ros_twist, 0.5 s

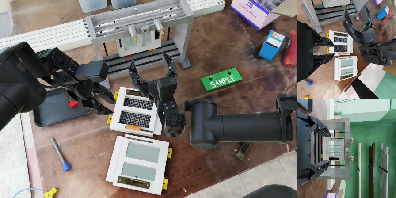R 597 -110 162, 100 -4 0, -4 -100 0, 96. L 488 59 113, -25 -44 -87, -87 49 0, 32. Camera 155 50 783, 42 -15 -89, -34 -94 0

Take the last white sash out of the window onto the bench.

right_twist: {linear: {x: 0.116, y: -0.004, z: 0.001}, angular: {x: -0.01, y: 0.00, z: 0.01}}
right_gripper: {position: 0.033}
left_twist: {linear: {x: 0.000, y: 0.000, z: 0.000}, angular: {x: 0.00, y: 0.00, z: 0.00}}
left_gripper: {position: 0.032}
